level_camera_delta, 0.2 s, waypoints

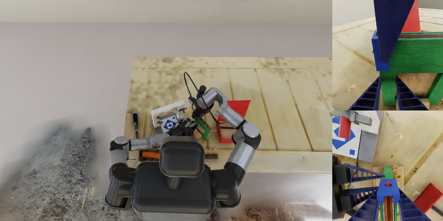R 195 1110 603, -12 98 15, 80 1 60, 30. L 184 1159 589, 78 21 58, 60 1 -80, 26. Camera 1269, -1 86 51, 100 2 0

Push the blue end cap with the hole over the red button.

R504500494498500499470 L499500502500500500474
